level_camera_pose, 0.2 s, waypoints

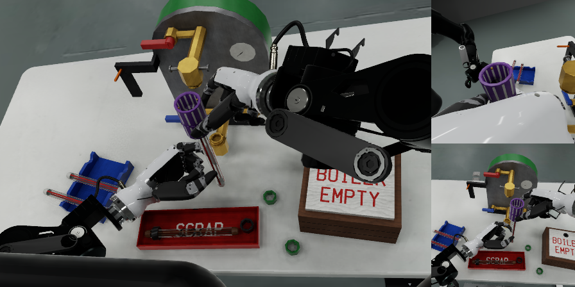R -129 456 355, -92 40 -2, 7 21 98, 37, tips -42 122 189, -44 177 205, -49 122 152, -69 128 142, -89 134 133. L -130 576 350, 97 -22 -5, 6 1 100, 13, tips 37 103 197, 40 153 209, 44 111 154, 66 116 149, 87 119 142. Camera 714, -18 81 56, 98 22 0
R468614339408540498507521598037t500500500i500500500m500500500r500500500l500500500 L468644337597478495506501600013t500500500i500500500m500500500r500500500l500500500

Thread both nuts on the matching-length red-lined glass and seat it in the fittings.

R468614339408540498507521598022 L467642338597478494506501600000
